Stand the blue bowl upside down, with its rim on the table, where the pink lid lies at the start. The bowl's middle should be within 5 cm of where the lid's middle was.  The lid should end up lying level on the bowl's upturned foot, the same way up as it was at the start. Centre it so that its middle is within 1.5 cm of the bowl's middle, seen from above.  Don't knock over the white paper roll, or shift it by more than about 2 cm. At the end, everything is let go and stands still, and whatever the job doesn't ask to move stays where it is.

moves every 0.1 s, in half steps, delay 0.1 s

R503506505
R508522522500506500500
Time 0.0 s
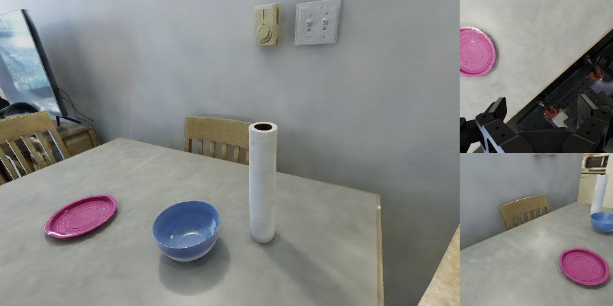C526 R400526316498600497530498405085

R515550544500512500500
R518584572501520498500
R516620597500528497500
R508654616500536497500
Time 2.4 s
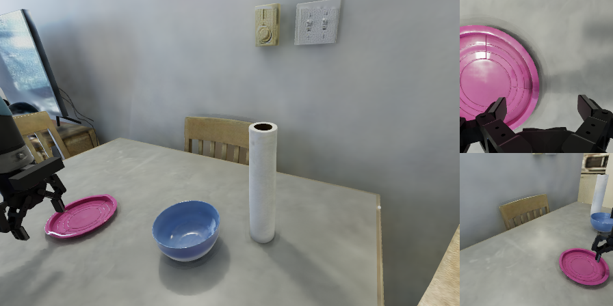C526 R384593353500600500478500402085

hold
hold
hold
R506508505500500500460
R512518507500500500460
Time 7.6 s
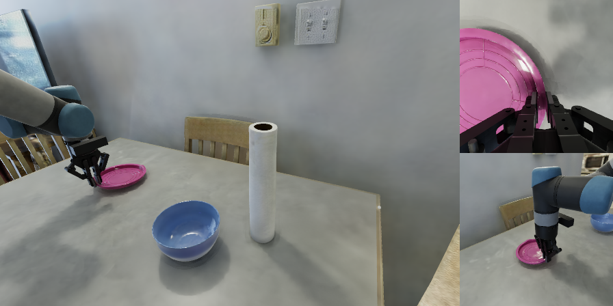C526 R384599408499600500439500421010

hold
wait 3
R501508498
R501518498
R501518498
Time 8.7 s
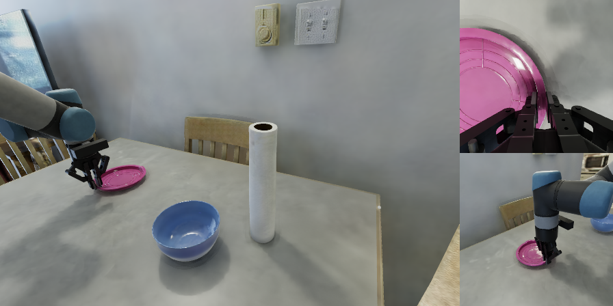C526 R384601408499600500439500421010

R501494498498500499531
R500480500500500500531
R500468500500500500528
R502456501500500500515
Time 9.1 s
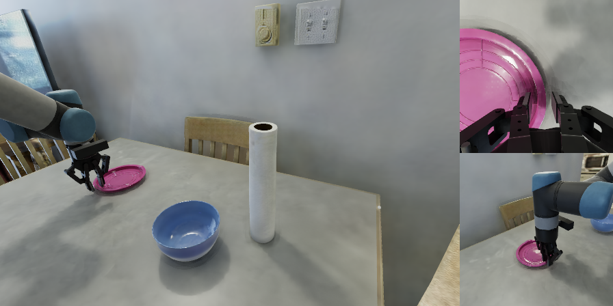C526 R384601407499600499439499421034

R500450503501500498507
R502446504
R502448504
R502458504
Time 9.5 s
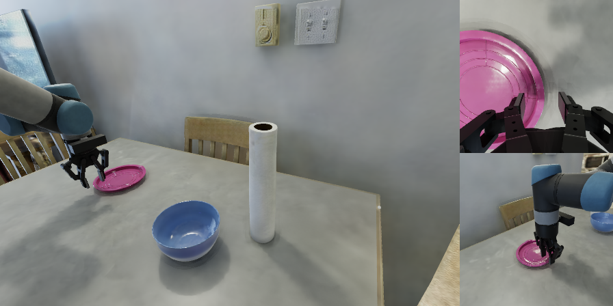C526 R384596407499600499439499421041

R502468504
R502478504
R500484503
R500488503
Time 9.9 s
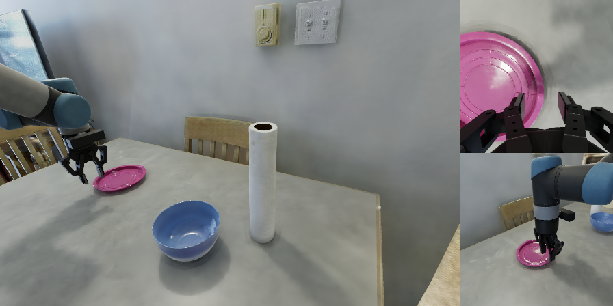C526 R384593407500600500439499421041

R500494503
hold
hold
hold
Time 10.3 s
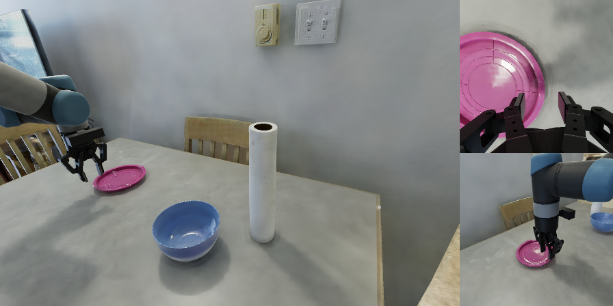C526 R384592408500600500439500421041

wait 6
R500504497
R516500490499502502500
R561494470500508500500
R623482436503516500500
R692470392505526497500
R750458341509534495500
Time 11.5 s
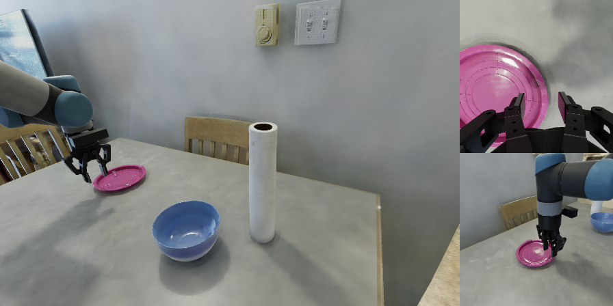C526 R393591403500600500436500423041

R709462362507528495500
R727458325508534494500
R664468366507524495500
R682464326506530492500
